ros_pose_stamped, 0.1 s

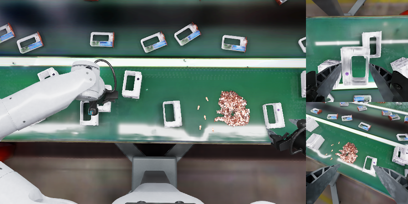R 245 -400 180, 51 21 -84, 37 -93 0, 82. L 347 203 98, 1 0 -100, 2 100 0, 63. Camera 166 13 1000, 18 0 -98, 1 -100 0
right_pose: {position: {x: 0.2450, y: -0.4001, z: 0.1802}, orientation: {x: -0.941, y: -0.179, z: -0.280, w: 0.056}}
right_gripper: {position: 0.0820}
left_pose: {position: {x: 0.3466, y: 0.2030, z: 0.0977}, orientation: {x: 0.011, y: 1.000, z: 0.002, w: 0.003}}
left_gripper: {position: 0.0633}

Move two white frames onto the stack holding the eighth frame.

left_pose: {position: {x: 0.3118, y: 0.2506, z: 0.0897}, orientation: {x: -0.016, y: 1.000, z: 0.002, w: -0.001}}
left_gripper: {position: 0.0523}
